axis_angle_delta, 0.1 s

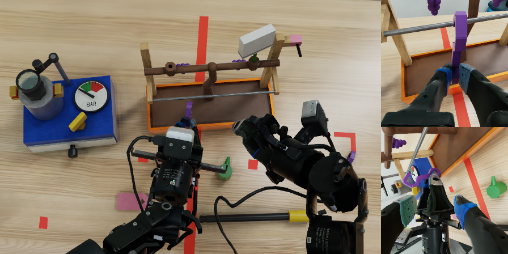R 305 -88 162, 52 58 -62, -33 -53 -78, 40. L 343 6 101, 96 -13 -26, -13 -99 0, 7. Camera 54 -15 910, 33 2 -94, 6 -100 0

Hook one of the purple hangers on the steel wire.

right gripper: 4.1
left position: 1.2 -0.2 0.3; rotation: -0.44 -0.84 -0.32 1.7; gripper: 0.0
